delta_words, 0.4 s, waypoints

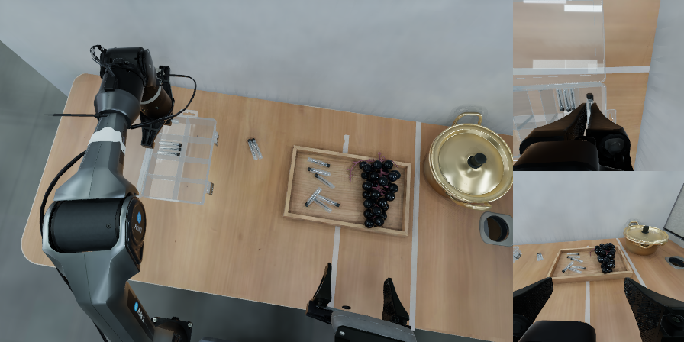R 171 619 -16, 19 39 90, 97 5 -23, 99. L -197 682 307, 0 100 6, 15 -6 99, 8. Camera 750, 0 96 27, 100 0 0

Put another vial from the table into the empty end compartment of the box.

R right 0 L down 30 near 2 tipnear 3 ccw 1 close 6
